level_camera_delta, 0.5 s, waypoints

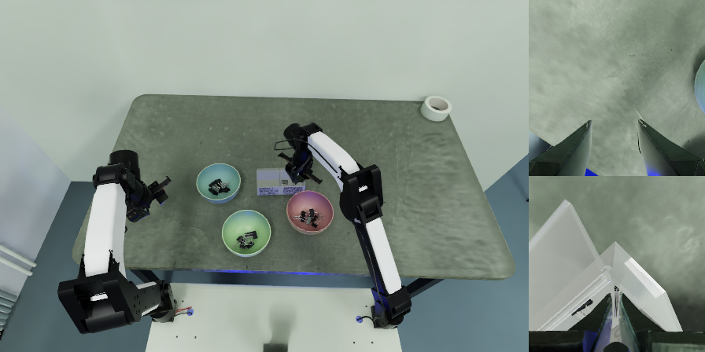R 118 893 588, -7 100 -4, 74 3 -67, 4. L -301 759 408, 1 97 24, 76 -16 63, 35. Camera 922, 1 83 56, 100 -1 0

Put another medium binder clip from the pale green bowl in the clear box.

R498486500501500501501 L500500500500499500499
